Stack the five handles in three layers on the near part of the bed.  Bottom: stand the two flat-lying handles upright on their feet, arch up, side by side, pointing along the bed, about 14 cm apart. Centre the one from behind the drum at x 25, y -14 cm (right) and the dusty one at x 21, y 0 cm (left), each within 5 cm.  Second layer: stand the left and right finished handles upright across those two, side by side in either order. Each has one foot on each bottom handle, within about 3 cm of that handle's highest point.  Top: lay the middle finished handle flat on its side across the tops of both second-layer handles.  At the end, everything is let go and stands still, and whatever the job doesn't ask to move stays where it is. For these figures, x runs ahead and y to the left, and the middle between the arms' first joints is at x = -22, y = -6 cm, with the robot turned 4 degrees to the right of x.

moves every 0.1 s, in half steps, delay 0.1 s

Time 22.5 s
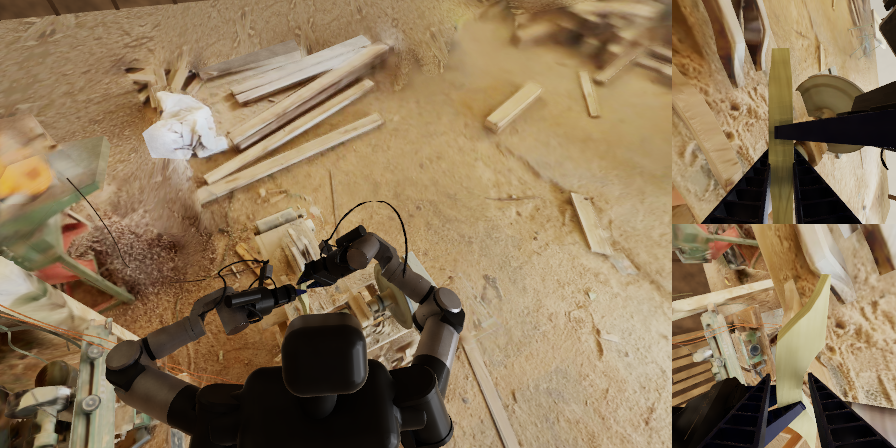C556 R469785379429570501570571499037e567745341 L473787375562561549571429498020e375736304

R536480532505498495500
R530496560511496488500
R519498553508498489500
R509510553511498486495 L500500500498492510490
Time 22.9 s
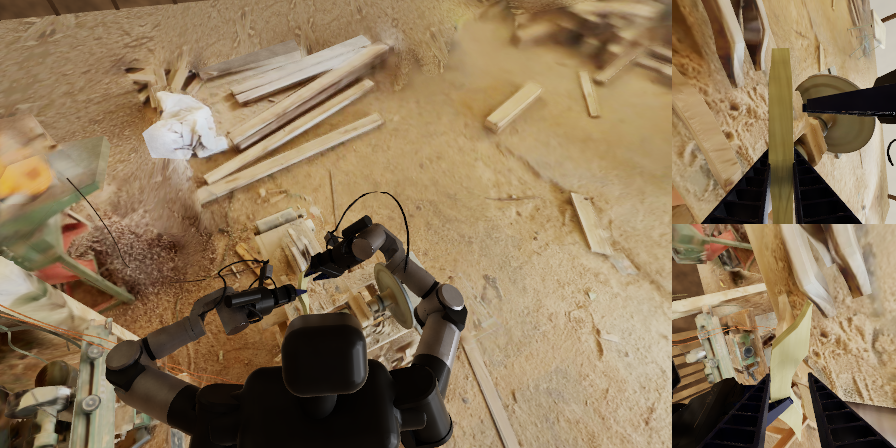C556 R475782386432573503573568503037e567741343 L473787375562561549571429498020e375736305

R507522565516494481495 L500500500496484520490
R504516550513496486500 L508490500499490516490
R503516544514496484500 L506492501498488518490
R504520550517492479500 L501496504495482523490
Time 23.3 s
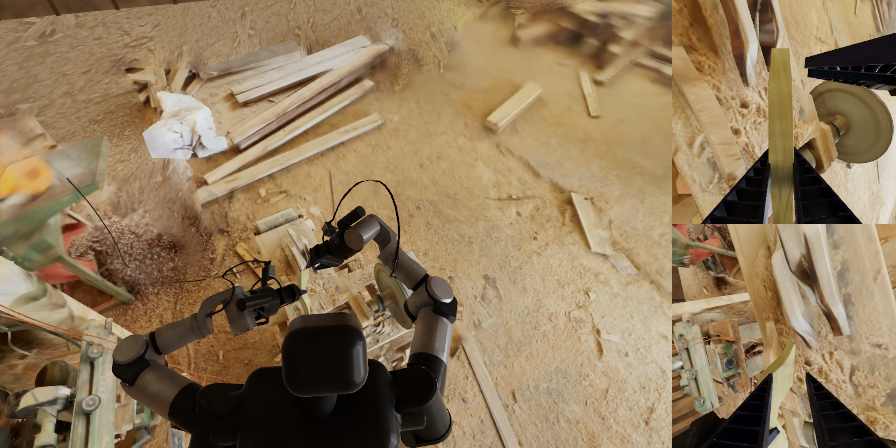C556 R476785395439579507579560511033e561738346 L472788375552568551577437506020e377737308

R501516545519492477500 L508494500495482525490
R503514542519494477500 L504494503497480526490
R501512533521492478500 L504494501497482526490
R502510529521492478500 L504494503496482528490
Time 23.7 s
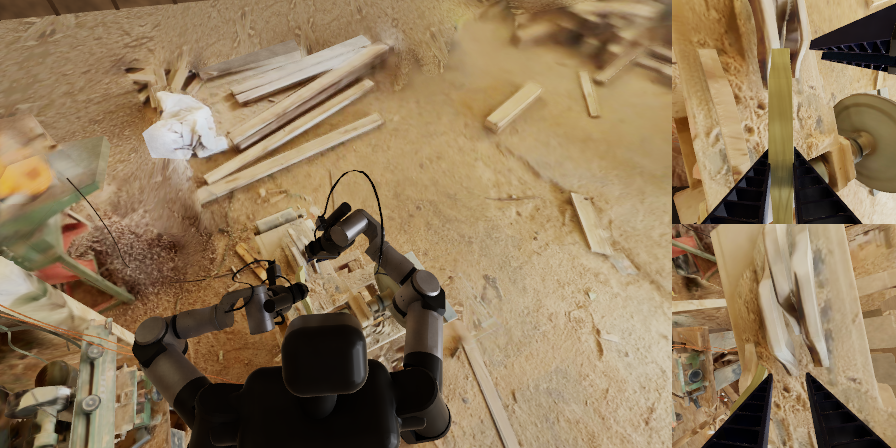C556 R476789404451586515586546522033e552733349 L472788375530578554585452521020e387738320

R501508523521490478500 L503496505496480528490e581492560
R500504520521490478500 L504496503494480527490e581482554
R501502516519492479500 L502496502494478527490
R499502514516492481500 L499494506496478528490
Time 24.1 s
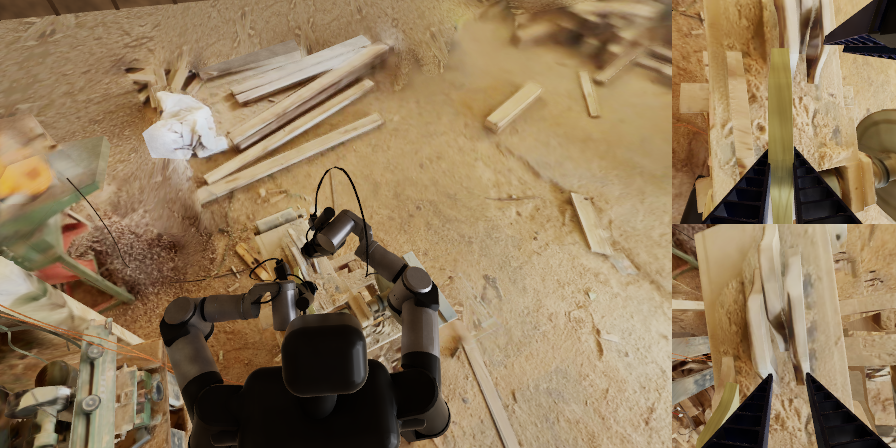C556 R477791409465590526590525535033e547730349 L472788375502585553589474538020e404735333

R501502513514494484500 L501498504499488516490e542460523
R501504513511496486500 L502498502e506456509
R501504513508498491500e486506499 L495496503
R501502513505498495500e488508499
